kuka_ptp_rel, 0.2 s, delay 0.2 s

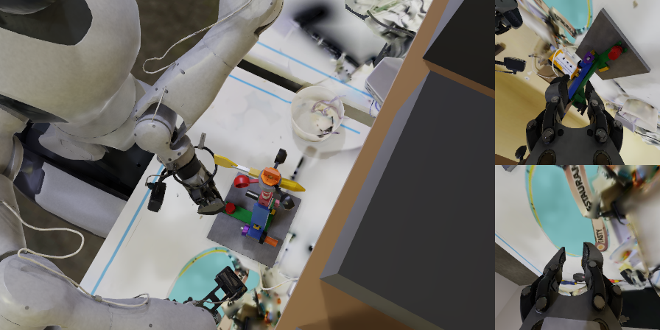R joints 32 -57 -74 -80 3 -37 25, 428 -324 108, -6 14 -99, 92 -38 -11, 30. L joints -7 -90 29 -110 65 -12 -71, 348 -94 175, 64 -27 -72, -35 73 -59, 27. Camera 508 -254 1199, -13 26 -96, 90 44 0

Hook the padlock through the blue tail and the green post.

R: PTP_REL {A1 -1.75, A2 -2.40, A3 -1.63, A4 2.33, A5 3.35, A6 2.16, A7 5.18}
R: GRIP(29.6)
L: GRIP(28.1)
